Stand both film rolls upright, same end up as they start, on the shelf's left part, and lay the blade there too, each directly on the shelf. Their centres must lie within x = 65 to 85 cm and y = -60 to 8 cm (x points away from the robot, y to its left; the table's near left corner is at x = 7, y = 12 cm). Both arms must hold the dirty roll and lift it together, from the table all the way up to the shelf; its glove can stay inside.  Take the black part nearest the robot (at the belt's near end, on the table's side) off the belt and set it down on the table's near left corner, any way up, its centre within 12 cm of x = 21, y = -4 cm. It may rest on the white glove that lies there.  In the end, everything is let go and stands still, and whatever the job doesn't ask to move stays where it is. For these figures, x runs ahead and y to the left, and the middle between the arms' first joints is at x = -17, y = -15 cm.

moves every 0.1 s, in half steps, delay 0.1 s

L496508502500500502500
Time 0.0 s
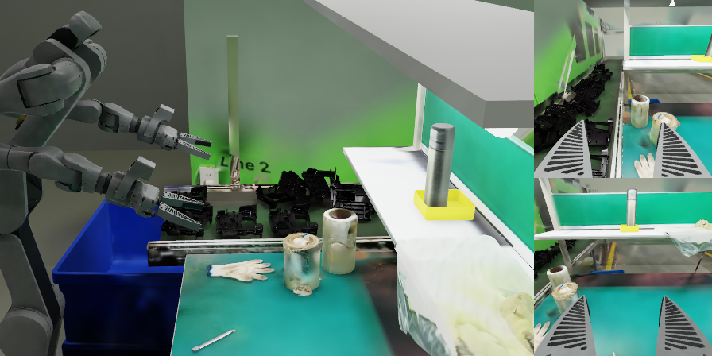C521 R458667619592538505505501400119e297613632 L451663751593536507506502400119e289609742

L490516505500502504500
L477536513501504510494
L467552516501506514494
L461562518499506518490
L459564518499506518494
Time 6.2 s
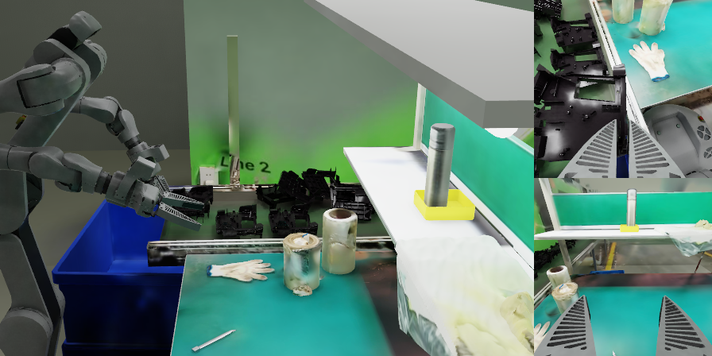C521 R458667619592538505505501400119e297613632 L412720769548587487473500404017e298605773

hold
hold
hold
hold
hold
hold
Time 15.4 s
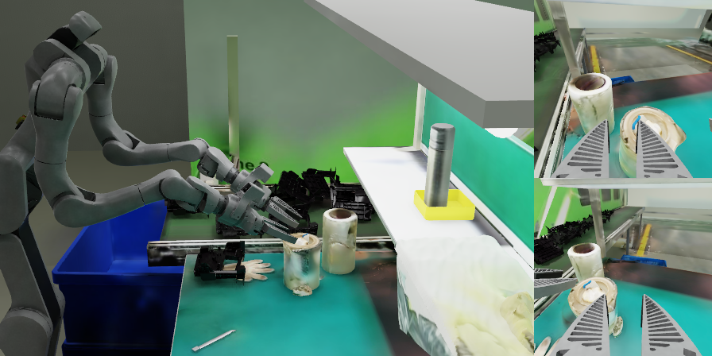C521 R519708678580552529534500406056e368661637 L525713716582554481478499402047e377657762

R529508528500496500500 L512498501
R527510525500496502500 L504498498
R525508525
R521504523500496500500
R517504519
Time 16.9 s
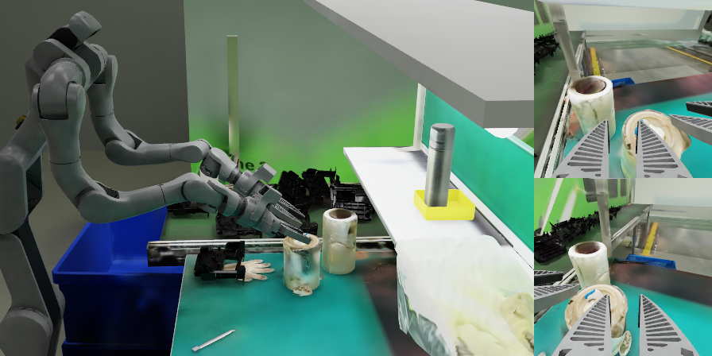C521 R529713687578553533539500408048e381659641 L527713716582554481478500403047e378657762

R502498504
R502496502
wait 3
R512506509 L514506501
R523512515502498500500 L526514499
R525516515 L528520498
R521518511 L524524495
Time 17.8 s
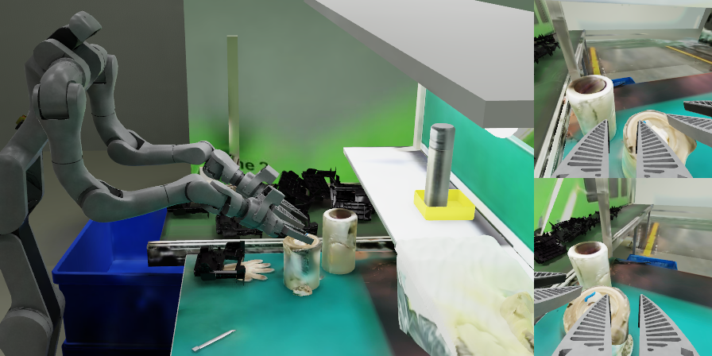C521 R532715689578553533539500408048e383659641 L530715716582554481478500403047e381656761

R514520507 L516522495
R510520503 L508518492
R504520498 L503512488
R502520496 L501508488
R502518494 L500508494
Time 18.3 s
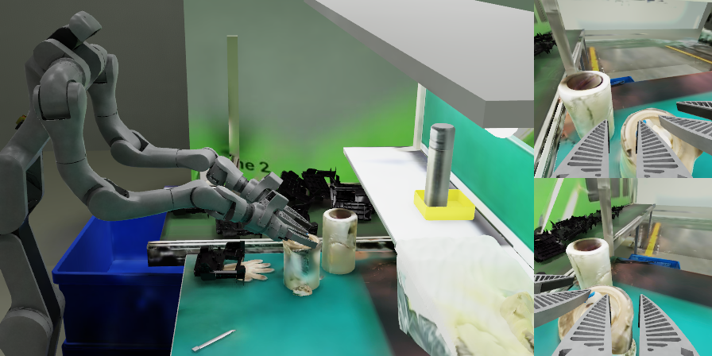C521 R534719691578553534540500408048e386658642 L532720714582554481477500403047e384656760

R502516494 L500512498
R502516492 L500516502
R505516490 L502516504
R505516486 L502512504
R503518482 L502508504
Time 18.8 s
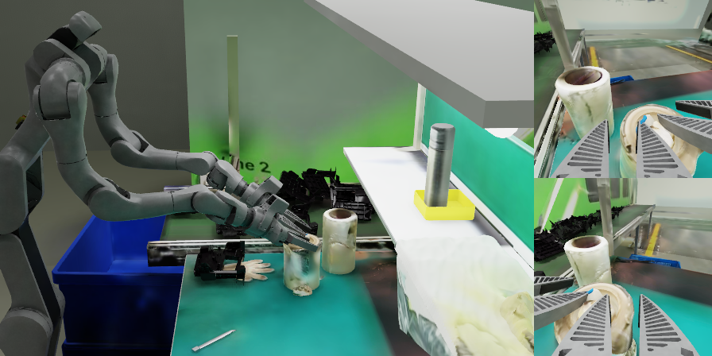C521 R535722692578552535540501408048e387658642 L533723715582553481478500403047e384656759

R499516486498502504489 L500506500500500500491
R494516492498502504489 L496506494500500500491
R492516492498502504494 L496506498500500500494
R494508500498500500491 L496506496500498500489
R494506502498500500490 L494506492500498502489
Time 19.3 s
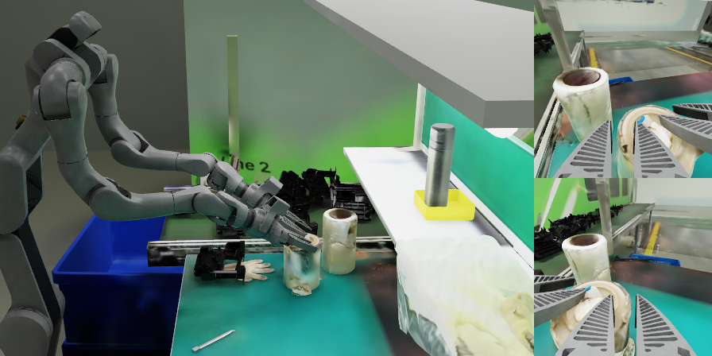C521 R535723691578552534540501408034e388658642 L533723713583552480477500403035e384656759

R492506504500500502495 L494506494502498502494
R494506500500502502474 L496506504502500502475
R494508500500500502474 L496506504502500502475
R494508498500500502476e499502490 L496506502500500502476
R496506498500500502476 L496506502500500502476
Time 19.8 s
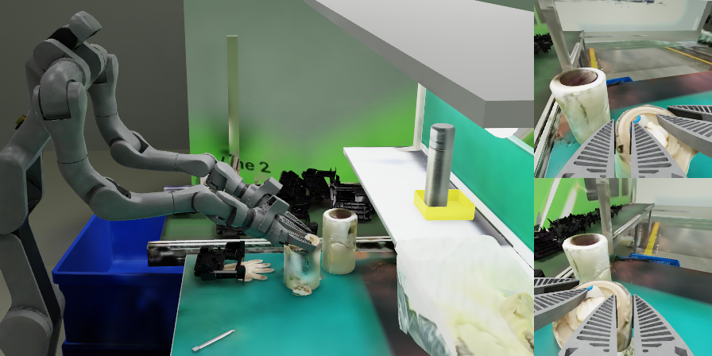C521 R535723692578552534539500408026e387658643 L533723712583553481477500403025e384657758

R496506498500500500476 L498506502500498502476
R496506500 L498506502
R496506500 L498506502
R496506498 L496506502
R496506500 L496506502
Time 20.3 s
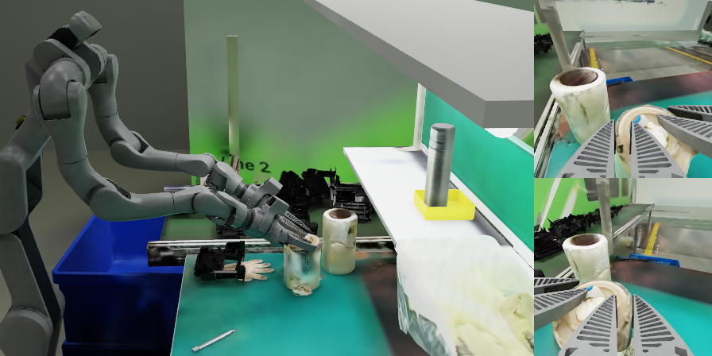C521 R535723691578552534539500408026e387658642 L533723712583553481478500403025e384657758

R496504500 L498506502
R496504500 L498506504
R496506500 L496506502
R496506500 L496506502
R496494500 L498494502
R496484500 L496484504
R498454498 L498456502
R502428498 L502430502500500498490
R506402496500500494490 L506404498500500494490
R508390494501500490490 L508392496499500490490
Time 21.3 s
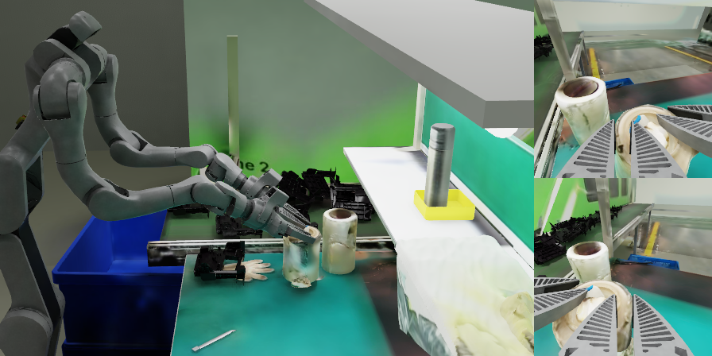C521 R534714691578553534539501408026e386658642 L532713712583553481477501403025e383657759

R511382491501500486490 L508384492499500488490
R509380488501502486490 L508382492499500488490
R509378486501502486490 L509380490501500486490
R511378487501502484490 L511378491501500486490
R513376487501502484490 L513378491499500486490
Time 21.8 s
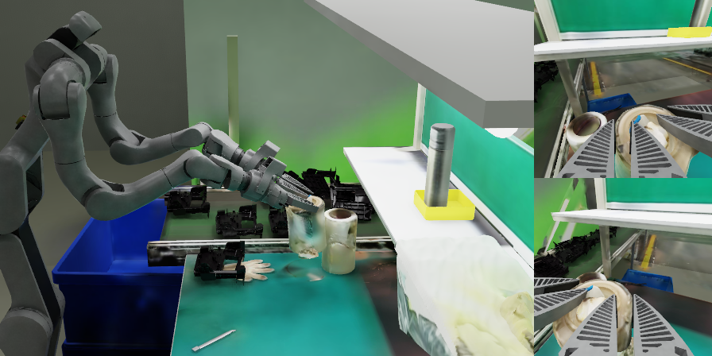C521 R536686689583545533538498408026e385659641 L534686709588544481476504403025e384656760

R513374487501500484490 L513376491499500486490
R515372487501500484490 L513374491499500486490
R515370487501502484490 L513372491501500486490
R515370487501502484490 L513372491501500484490
R513370487499502482490 L513370491499500484490
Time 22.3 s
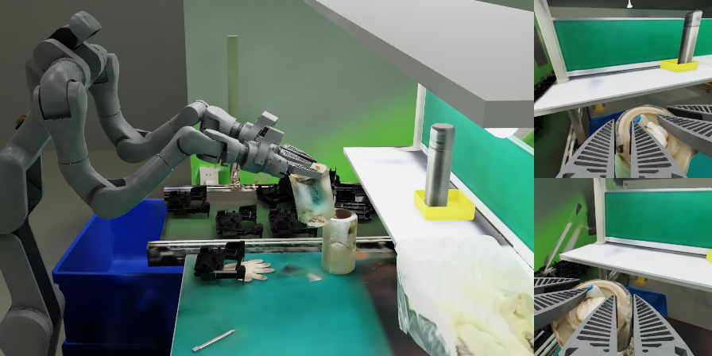C521 R538658686588535533537494407025e390658640 L536657707592535480476507403025e389655759

R513370487499502484490 L513372491499500484490
R513370485501502484490 L513372489499502486490
R515368487501502484490 L515370491501502486490
R517370487501502484490 L517370491501500486490
R539386488501502490490 L536386492499500490490
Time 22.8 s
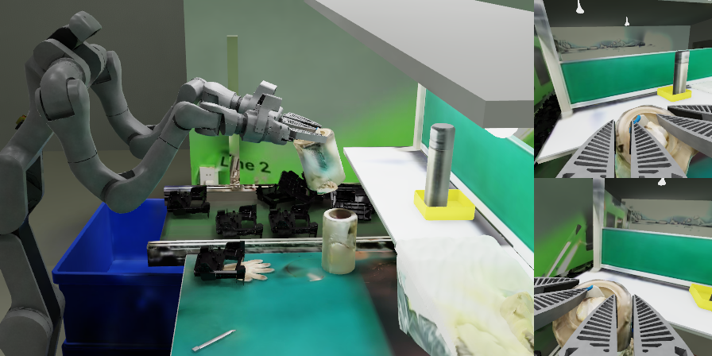C521 R540629683592524532535490407025e400654641 L539629704595525479476511404025e401650757

R559404487 L557404491498500496490
R571434490500500502490 L568436494498500504490
R572456494500500506490 L570458496498500508490
R572476496499500510490 L570476500499500510490
R572480496499500510490 L570480500499500510490
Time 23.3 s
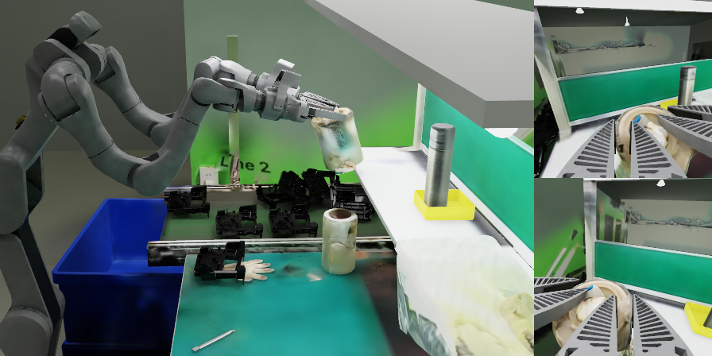C521 R553615681591526532535491407025e417645643 L551615702594526479476510404024e418641753

R572484496499500510490 L570484500497500512490
R574486498499502512490 L572486502497498512490
R574488498499502514490 L572488502497498514490
R574488498499500514490 L572488500497500514490
R574490498499500514490 L572488500497500514490e552404501
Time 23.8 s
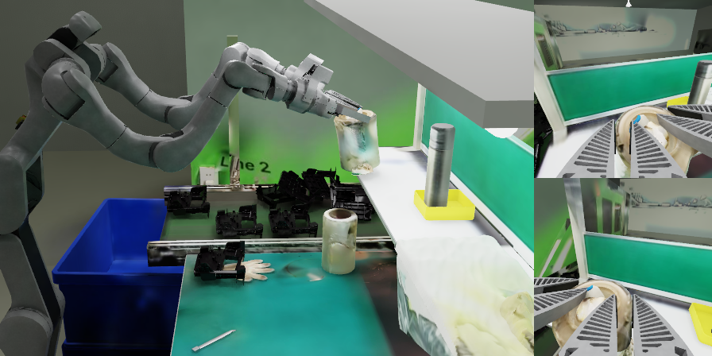C521 R572617681587539531536495407025e434627646 L570617702590539479475506403024e433623750

R570490498499500514490 L568488502497500514490
R546484499500500508490 L544484504498500508490
R538486498500502506490 L538484502498500508490
R540498498500502508490 L538496500499500510490
R540496498500500508490 L538494502500500508490
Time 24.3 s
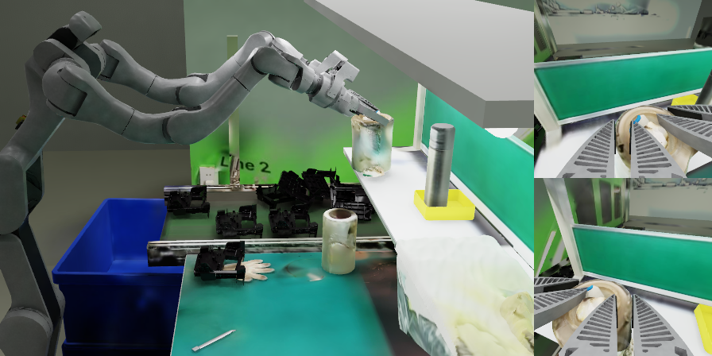C521 R583619682582548531537498407025e443611647 L581619702585549478474502403024e441606750

R530488496500500504490 L528488500498500504490
R520492495500502502490 L520492499
R516498497 L514498499500500500490
R512500497500502500490 L510500501
R508498496 L506498498
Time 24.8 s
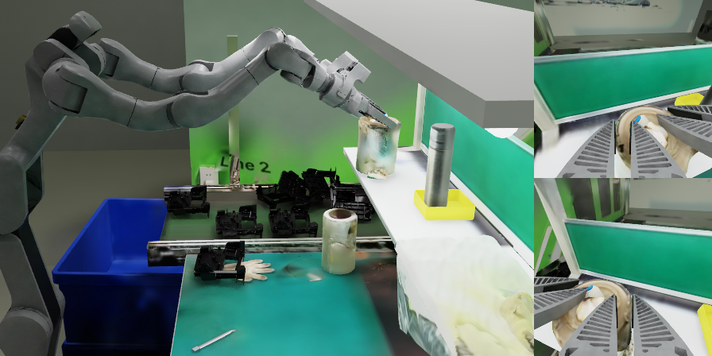C521 R589621682579553531536500407025e446600647 L587621703582554478474500403024e444595748

R506498494 L504498498
R506502494 L504502498e500498506
R506504496 L502504498e500498508
R504504496 L502502500
R504504496 L502504500
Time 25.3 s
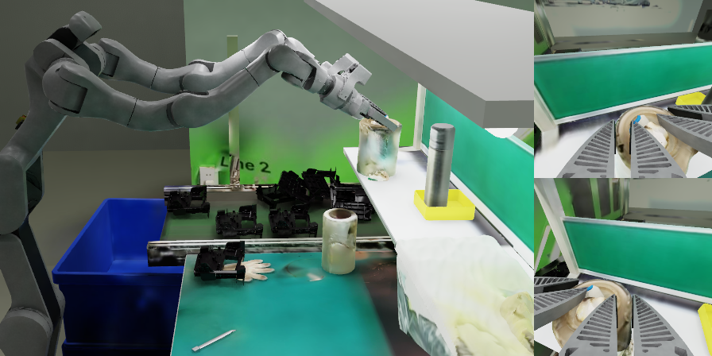C521 R589623682579553531536500407025e446600648 L588623703582553478474501403024e444595749

R504504496
R502502494e505502488
R502502494e505502488
R502502492 L498502496
R500502494
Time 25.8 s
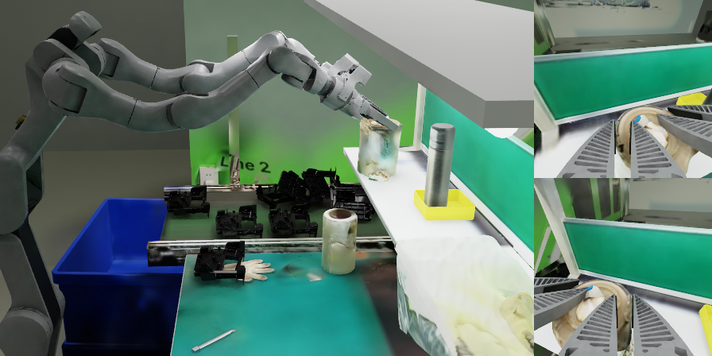C521 R590623682579553531536500407025e446601646 L588623703582553478474501403024e444595750

R500502494
R500502494
R500502494
R502500492500500500514 L500500502500500502515
R505498488500500500513 L502496506500500502515
R501482488500500496513 L498482506500500500514
R496464496501500490500 L492468502
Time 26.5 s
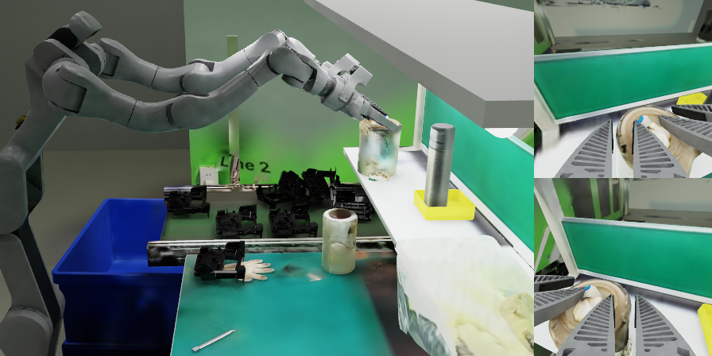C521 R590622681579553531536500407035e446602645 L588622704582553478474501403035e444595750

R478454493503498480500 L476458505498500498500
R461458484505496476500 L462450508496500494500
R445486473507494478500 L445476519498500492500
R438506471509492482500 L436504527499500490500
R434516468511490485500 L432518530497500490500
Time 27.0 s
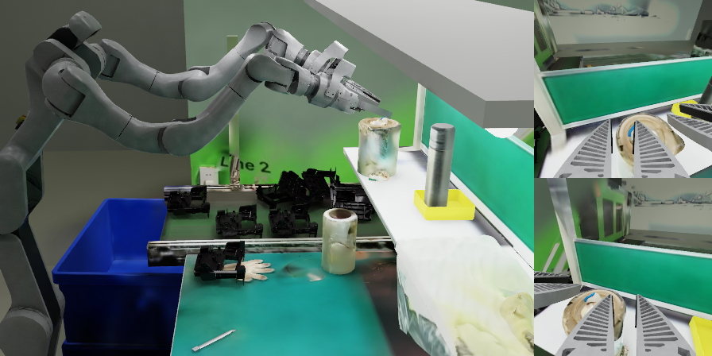C521 R582612678586537535539498408037e440619640 L580612706585547477474501403036e441603754

R434512464511490485500 L432520532497500490500e447590545
R434514466509492484500 L434522532497500490500e443580547
R434516468509492484500 L438522541499498488500
R436524470507492488500 L440530539497496490500
R438532469505492490500 L444536535496498492500
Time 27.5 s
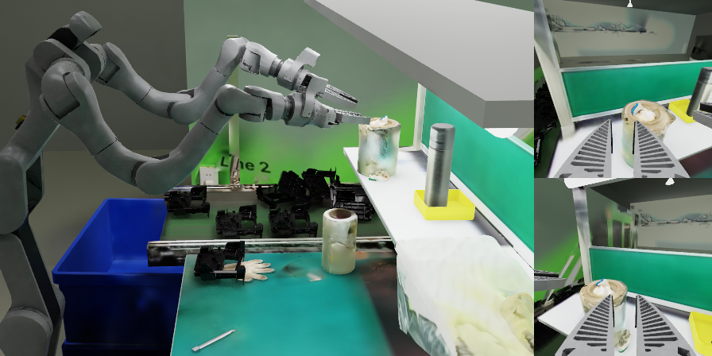C521 R566615670587522544546500411037e426641629 L565614713590537476474500403036e428624763

R441538473504492494500 L454550532496496496500e436550537
R443544473502494498500 L462558532e440538537
R449548477498496500500 L476564537498494504506
R451550477498496502500e450528461 L484568531496494506506
R453554479496494506500e456522462 L491568526496494506506
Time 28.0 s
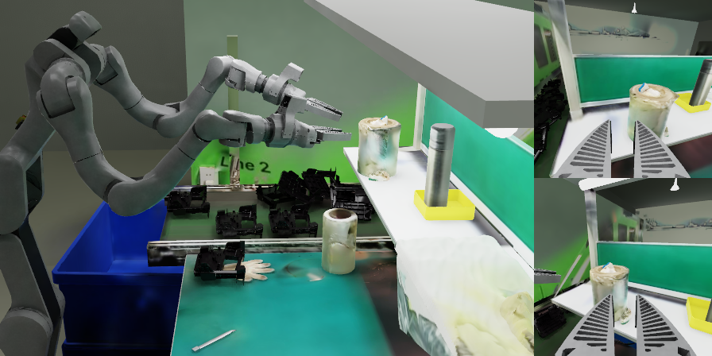C521 R554623664585519549549500413037e413651622 L556625719591534478477498403038e416635769

R459556474494496506500 L494568528498494506500e469512520
R459554478496498506500 L496568530498494506500e473506523
R457556476496498506500 L496570528498494508500
R455554478496496506500 L495572526498494508505
R457554480496496506500 L495570524498494508505
